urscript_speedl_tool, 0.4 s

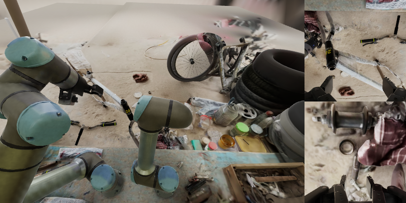R 4 1002 539, -27 95 -13, 24 -7 -97, 40. L -286 407 402, 0 89 45, -100 -1 3, 87. Camera 1088, 2 74 67, 100 -3 0

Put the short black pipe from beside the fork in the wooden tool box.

speedl(in_tool([0.002, 0.002, 0.029, 0.04, -0.06, 0.09]), a=5) # right
rq_move(158) # right
speedl(in_tool([0.000, 0.000, 0.000, 0.00, 0.00, 0.00]), a=5) # left
rq_move(1) # left
